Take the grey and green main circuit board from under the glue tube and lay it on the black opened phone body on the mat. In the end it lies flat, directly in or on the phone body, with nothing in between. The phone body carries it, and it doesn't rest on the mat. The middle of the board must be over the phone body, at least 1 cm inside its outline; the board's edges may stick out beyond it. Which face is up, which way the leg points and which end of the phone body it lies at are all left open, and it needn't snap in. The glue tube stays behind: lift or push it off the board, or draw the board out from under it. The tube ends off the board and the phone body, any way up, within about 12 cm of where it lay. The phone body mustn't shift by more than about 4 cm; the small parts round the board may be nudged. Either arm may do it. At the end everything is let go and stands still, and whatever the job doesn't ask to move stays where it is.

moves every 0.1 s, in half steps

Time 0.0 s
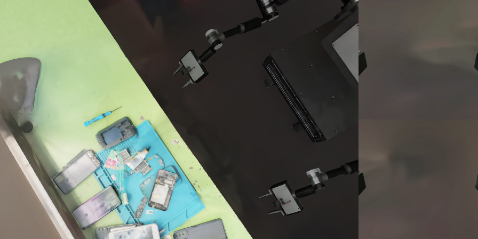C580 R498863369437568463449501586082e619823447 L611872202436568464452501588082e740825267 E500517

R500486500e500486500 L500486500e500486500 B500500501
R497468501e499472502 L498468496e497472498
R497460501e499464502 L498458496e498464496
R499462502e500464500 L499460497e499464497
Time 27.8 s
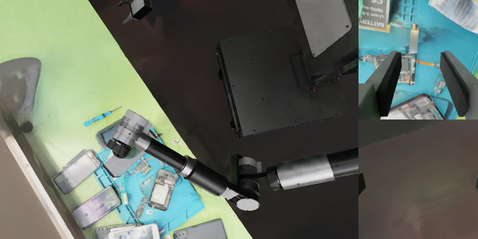C580 R432786423429568483478501597082e571747461 L467720261500600500574500567029e543681233 E500517

L492514488500516500500e503512507
L496514497500506500500
L500512500
L502506500
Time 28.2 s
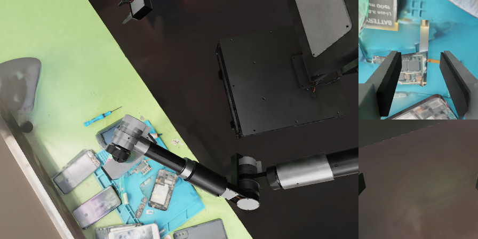C580 R432786423429568483478501597082e571747461 L466722259500600500577500564028e543683233 E500517

hold
hold
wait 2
L500506502
L500514502
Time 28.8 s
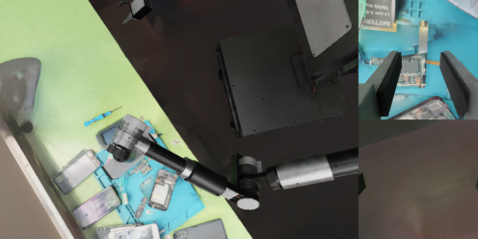C580 R432786423429568483478501597082e571747461 L466723259500600500577500564028e544684233 E500517

L501526504500502498500
L501536504
L502536502
L502532500
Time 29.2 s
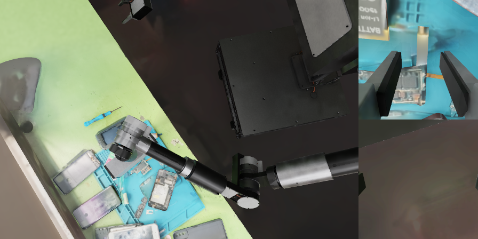C580 R432786423429568483478501597082e571747461 L466730260500600500577500564028e545687233 E500517

L502522500
L502516500e504514509
L500510500e502512511
L500506502
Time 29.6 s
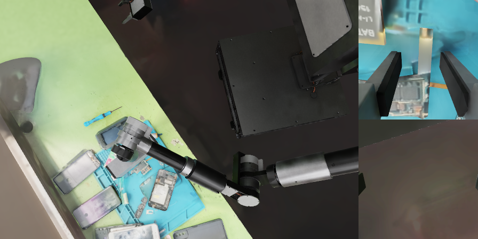C580 R432786423429568483478501597082e571747461 L466733259500600500577500564028e546689234 E500517

hold
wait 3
L500498500500502500495
L500498502500502500495
L500498500500500500492
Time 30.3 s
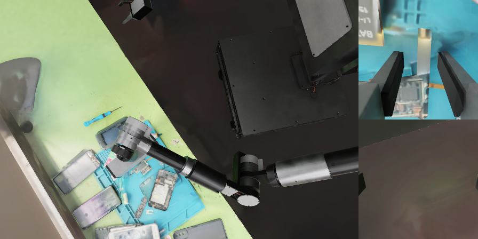C580 R432786423429568483478501597082e571747461 L466733259500600500578500563023e546689234 E500517

L500498500500500500492
L500498500500500500492
L500498500500500500492
L500498500500500500493
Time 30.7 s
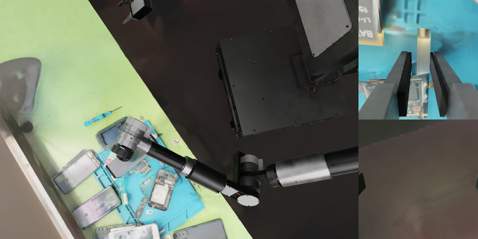C580 R432786423429568483478501597082e571747461 L466733259500600500578500563012e546689234 E500517

L500500500500500500494
L500500500500500500495
L500498500500500500495
L500498500500500500495
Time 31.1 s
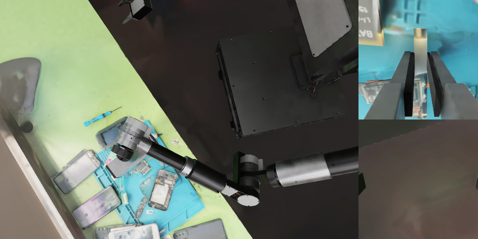C580 R432786423429568483478501597082e571747461 L466733259500600500578500563009e546689234 E500517

L500500500500500500506
hold
hold
hold
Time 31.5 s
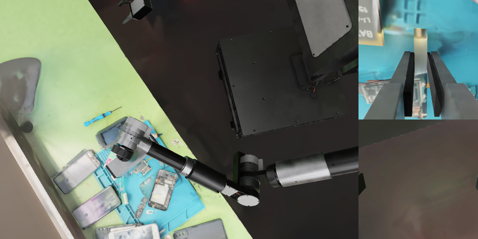C580 R432786423429568483478501597082e571747461 L466733259500600500578500563009e545689234 E500517

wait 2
L500496500
L500490500
L500478500
L502468498
L510464490
L519468479
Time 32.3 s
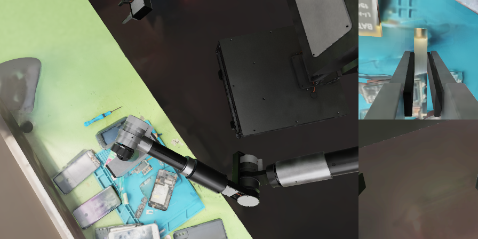C580 R432786423429568483478501597082e571747461 L468728259501600500578499562009e546689233 E500517

L534478464
L545490452
L552500446
L555502442e539538459
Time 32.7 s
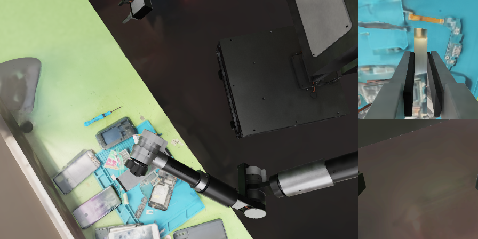C580 R432786423429568483478501598082e571747461 L478725250500600500578500562009e551693225 E500517

L550504447e538534465
L544504454
L532502466
L521500478
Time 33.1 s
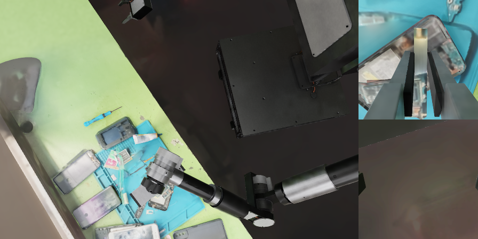C580 R432786423429568483478501597082e571747461 L486726241500600500578500563009e557698219 E500517

L510500492
hold
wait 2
L498502498
L498506498
